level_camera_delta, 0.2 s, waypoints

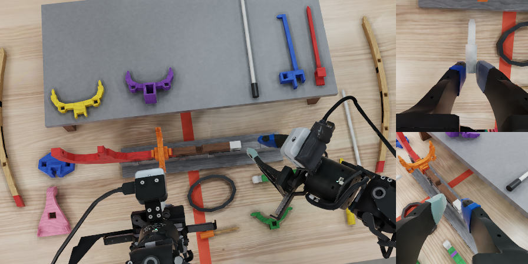R 91 695 164, -76 43 50, 55 1 83, 20. L -58 768 73, -3 89 45, 99 -4 13, 11. Camera 824, 0 97 26, 100 0 0

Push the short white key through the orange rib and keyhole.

R499500500500500500500 L504505512504502505489
